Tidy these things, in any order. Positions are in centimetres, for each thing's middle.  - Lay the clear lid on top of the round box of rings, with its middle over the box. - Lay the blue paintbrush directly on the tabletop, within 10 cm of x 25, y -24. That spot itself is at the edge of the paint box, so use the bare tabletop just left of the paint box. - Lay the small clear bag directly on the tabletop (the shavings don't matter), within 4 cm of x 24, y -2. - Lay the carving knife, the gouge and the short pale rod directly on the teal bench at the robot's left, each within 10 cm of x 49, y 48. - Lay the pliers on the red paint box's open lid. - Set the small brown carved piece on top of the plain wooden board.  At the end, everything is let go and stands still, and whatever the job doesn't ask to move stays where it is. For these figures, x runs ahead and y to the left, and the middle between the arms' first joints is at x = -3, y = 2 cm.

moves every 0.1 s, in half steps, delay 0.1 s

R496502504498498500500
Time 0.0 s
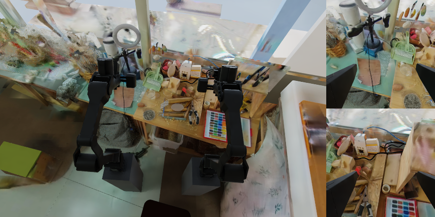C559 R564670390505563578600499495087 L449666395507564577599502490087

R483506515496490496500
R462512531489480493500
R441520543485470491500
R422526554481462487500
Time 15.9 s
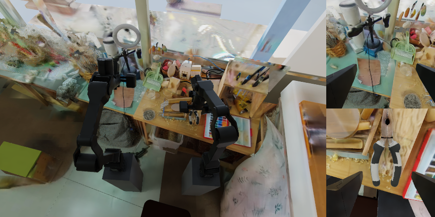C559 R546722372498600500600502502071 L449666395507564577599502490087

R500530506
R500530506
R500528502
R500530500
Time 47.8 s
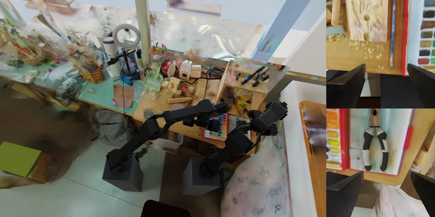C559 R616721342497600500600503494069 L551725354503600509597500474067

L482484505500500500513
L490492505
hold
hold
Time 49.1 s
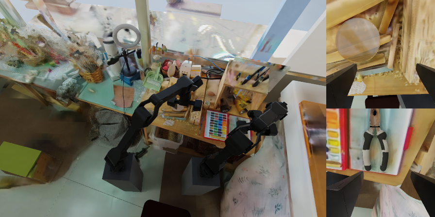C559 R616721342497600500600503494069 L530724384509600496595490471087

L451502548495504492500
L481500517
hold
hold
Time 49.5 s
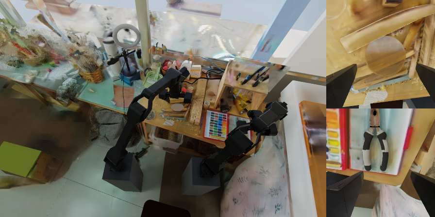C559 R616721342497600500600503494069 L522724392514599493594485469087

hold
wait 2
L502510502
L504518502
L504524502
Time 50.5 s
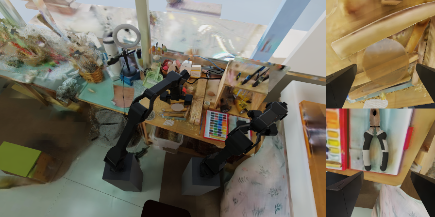C559 R616721342497600500600503494069 L523730392514599493594485469087

L504520498
L502518498
L502516498
L502508500
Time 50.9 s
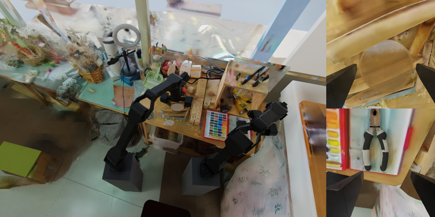C559 R616721342497600500600503494069 L524734392514599493594485469087

hold
L500500500500500500460
L500500502500500500460
L500500500500500500460
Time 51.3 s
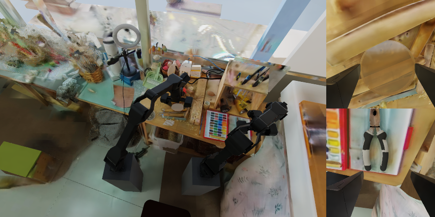C559 R616721342497600500600503494069 L524735392514599493594485469075

L500500500500500500460
L498500500500500500460
L500500500500500500460
L500488498
L500476500
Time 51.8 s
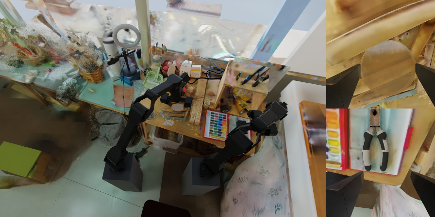C559 R616721342497600500600503494069 L524734392514599493594485469074

L500478502
L496480496506500502490
L491476493510500501490
L491480493510500501490
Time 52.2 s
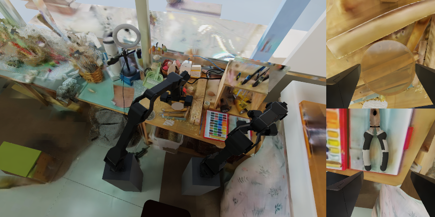C559 R616721342497600500600503494069 L523730391513599495594486468074

L489482493512500501490
L485482489516498501490
L489486493512498501490
L489486491512500501490
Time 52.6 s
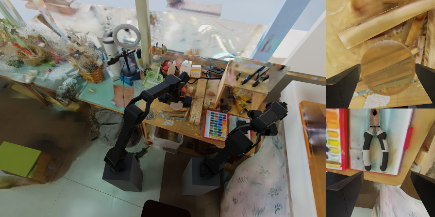C559 R616721342497600500600503494069 L521726390513599504594489468074

L485482489514500503490
L489488491510500501490
L498494500
hold
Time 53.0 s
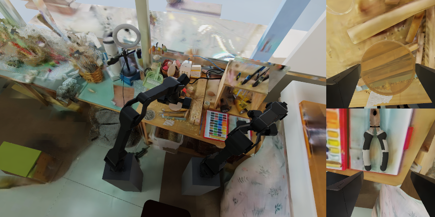C559 R616721342497600500600503494069 L519723388512599511594493467074

hold
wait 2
L494500500
L476498500504496502490
L454498500508494501490
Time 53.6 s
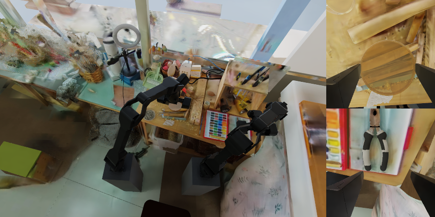C559 R616721342497600500600503494069 L518723388512599512594492467074

L434496499510492501490
L415500494510490501490
L405504487512488503490
L402508481514488503490
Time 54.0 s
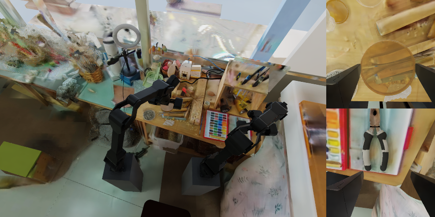C559 R616721342497600500600503494069 L504723387510598519596495473074

L404512475512488503490
L412516471510488503490
L424516472510490503490
L442514476508492503490
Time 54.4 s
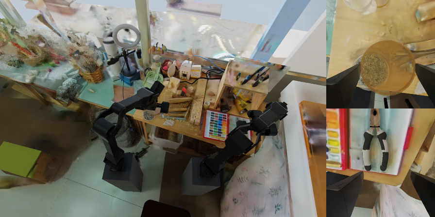C559 R616721342497600500600503494069 L486725382507596528598499481074

L465510485504496502490
L485504493
L496502498
hold
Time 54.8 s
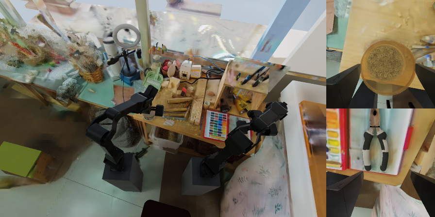C559 R616721342497600500600503494069 L480727379505595531599500483074

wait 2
L500508500
L500518500
L498524500
L500524502
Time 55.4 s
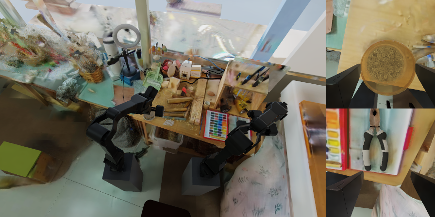C559 R616721342497600500600503494069 L480729379505595531599500483074

L500524502
L500522500
L498518500
L500514500
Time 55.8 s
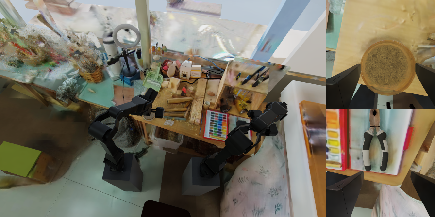C559 R616721342497600500600503494069 L480733379505595531599500483074

L500508500
L498504498
L500500500500500500514
L500500500500500500513
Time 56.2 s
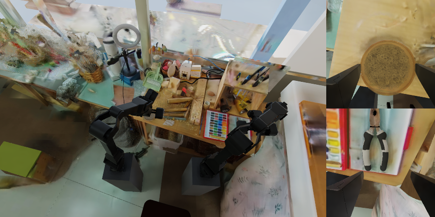C559 R616721342497600500600503494069 L480734379505595531599500483074

L500500500500500500513
hold
hold
hold
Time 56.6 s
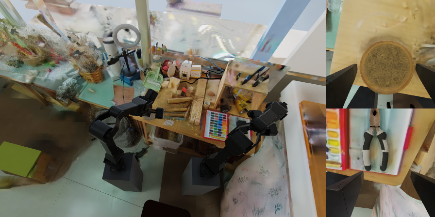C559 R616721342497600500600503494069 L480734379505595531599500483086

hold
L500488500
L502476500
L500474502
L506474502498508502493
L510474501496516506493
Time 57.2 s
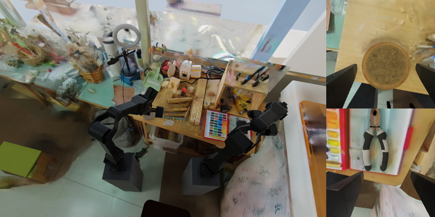C559 R616721342497600500600503494069 L480731380505595530598501483083

L510476501496516506500
L512482503495522508490
L516484503493528511489
L518484505491532513491
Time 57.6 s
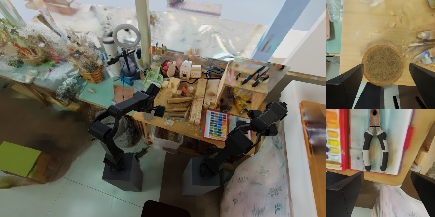C559 R616721342497600500600503494069 L482726380504596527595505470067

L520484504491532513489
L518484505491532513488
L516484505491532513491
L510490503495520508500
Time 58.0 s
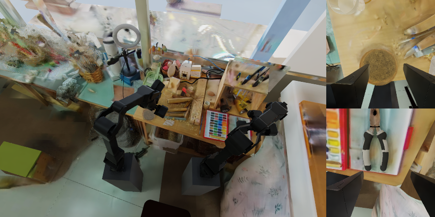C559 R616721342497600500600503494069 L486723381501598520585510448046

L502496500498506502500
hold
hold
hold
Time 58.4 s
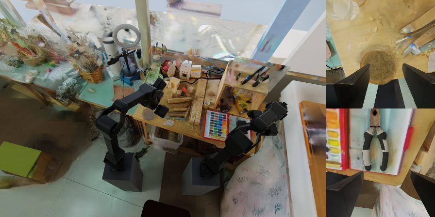C559 R616721342497600500600503494069 L486722381500598518582511443046

hold
L506500504500504500500
L519496509498514502500
L535494515494526504500
L552494520492540507500
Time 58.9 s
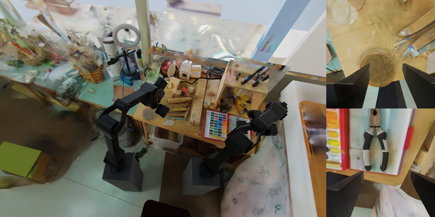C559 R616721342497600500600503494069 L489722383500598518578511439046

L562496523491550509500
L570498523489556509500
L574502518487560509500
L575508512486560507500
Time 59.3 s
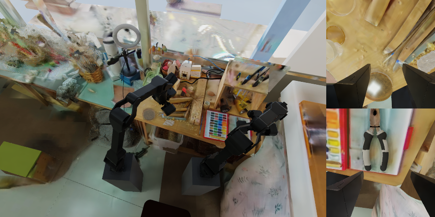C559 R616721342497600500600503494069 L501721387499599511552510415046

L569510507488558505500
L562512503488552505500
L552512500490544505500
L540510497492534503500
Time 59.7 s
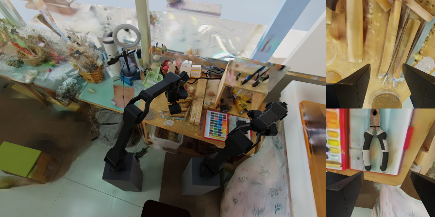C559 R616721342497600500600503494069 L515724389498600503515503401046

L522510498494522500500
L508504499498508500500
hold
hold
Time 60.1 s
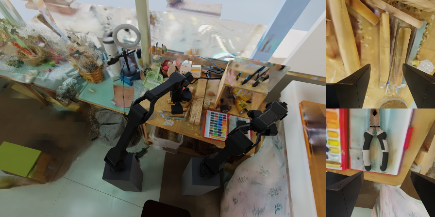C559 R616721342497600500600503494069 L519725389498600500502500400046

hold
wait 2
L500510500500500500491
L500520500500502500491
L500524500500502500490
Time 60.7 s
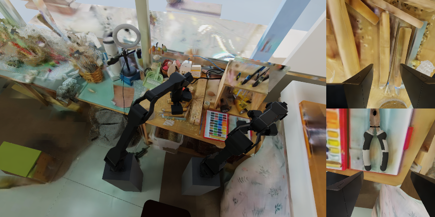C559 R616721342497600500600503494069 L519726389498600500502500400037

L500524500500500500491
L500524500
L500524500
L500522500
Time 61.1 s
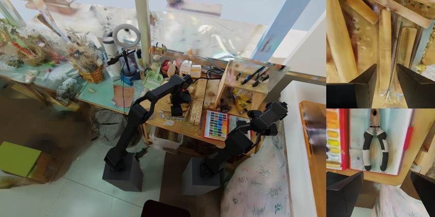C559 R616721342497600500600503494069 L519731389498600500502500400027

L500522500
L502518500
L500514500
L500508500
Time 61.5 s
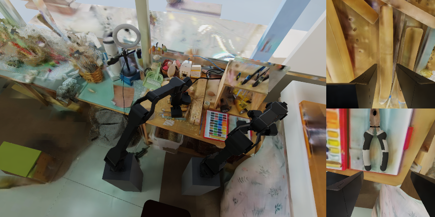C559 R616721342497600500600503494069 L519735389498600500502500400027

hold
L500500502500500500474
L500502500500500500474
L500500500500500500484
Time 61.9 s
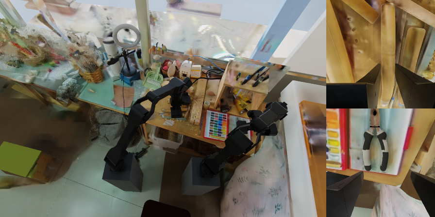C559 R616721342497600500600503494069 L519736389498600500502500400017

L500500500500500500485
L500500502500500500485
hold
L500488498
